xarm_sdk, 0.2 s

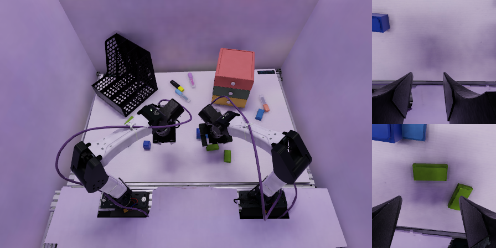R 241 -104 76, 33 5 -94, 16 -99 0, 82. L 216 115 148, 33 1 -95, 2 -100 0, 43. Camera -185 8 952, 52 2 -86, 0 -100 -2
right.set_servo_cartesian([241.1, -104.4, 75.8, -179.9, -19.3, 9.3])
right.set_gripper_position(850)
left.set_servo_cartesian([215.7, 115.4, 148.1, -180.0, -19.0, 1.0])
left.set_gripper_position(445)

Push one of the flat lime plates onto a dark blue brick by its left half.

right.set_servo_cartesian([247.4, -103.8, 58.4, -180.0, -19.3, 8.8])
left.set_servo_cartesian([215.8, 115.4, 147.9, -179.9, -19.0, 1.0])
left.set_gripper_position(448)
